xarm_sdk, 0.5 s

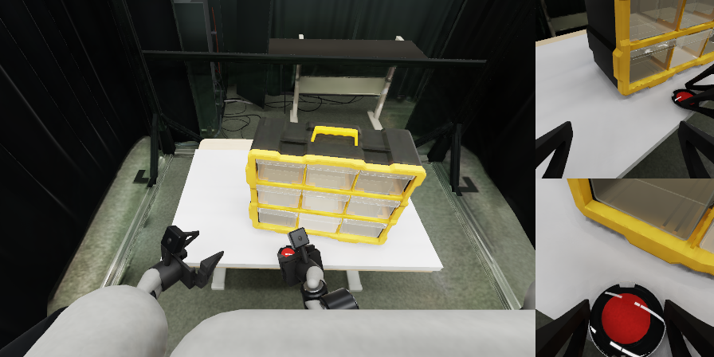R 434 -4 20, 76 36 -53, 42 -91 -1, 59. L 394 203 134, 75 -61 -26, -63 -77 0, 84. Camera 64 58 704, 70 0 -72, 0 -100 0
right.set_servo_cartesian([434.1, -4.3, 20.0, -179.2, -57.7, 24.4])
right.set_gripper_position(553)
left.set_servo_cartesian([394.0, 202.9, 133.6, -179.5, -75.2, -39.8])
left.set_gripper_position(798)

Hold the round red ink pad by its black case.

right.set_servo_cartesian([433.0, -3.9, 21.5, -179.2, -57.7, 24.4])
right.set_gripper_position(479)
left.set_servo_cartesian([393.8, 201.0, 135.5, -179.1, -75.3, -40.6])
left.set_gripper_position(803)
